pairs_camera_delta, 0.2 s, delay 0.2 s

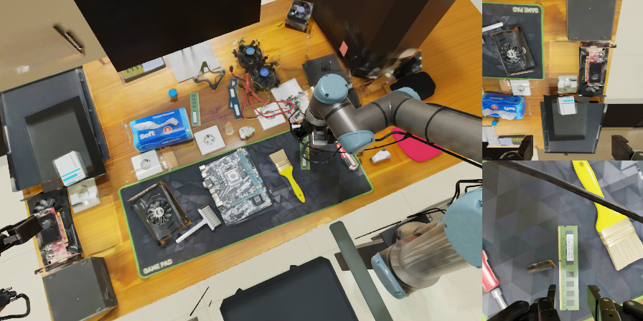R 216 -70 1098, -1 33 94, -100 -4 1, 40. L -433 130 636, -17 -15 97, -92 37 -11, 88. Camera 1082, 0 -33 -95

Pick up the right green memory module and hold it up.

R: position x=+1 y=+2 z=+43 rotation rx=+0.0 ry=-0.3 rz=-1.4 grip=+1
